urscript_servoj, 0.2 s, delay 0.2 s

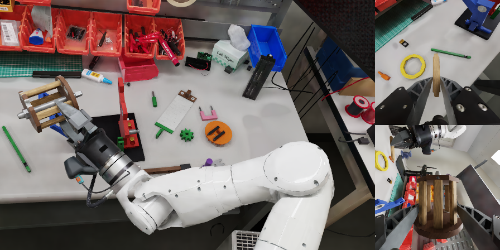R joints 19 -64 -41 -124 20 35 -56, 430 163 268, 59 77 24, -20 -15 97, 70. L joints 82 31 -66 -95 -75 28 -48, 411 443 122, 39 -24 -89, -59 -81 -4, 14. Camera -15 -8 858, 60 -15 -79, 0 -98 18
servoj([0.3319, -1.1160, -0.7190, -2.1700, 0.3461, 0.6196, -0.9801]) # right
rq_move(41) # right
servoj([1.4272, 0.5392, -1.1447, -1.6515, -1.3067, 0.4801, -0.8452]) # left
rq_move(211) # left

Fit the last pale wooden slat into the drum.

rq_move(165) # right
servoj([1.4834, 0.6850, -1.3918, -1.6461, -1.3643, 0.5995, -0.9325]) # left
rq_move(255) # left
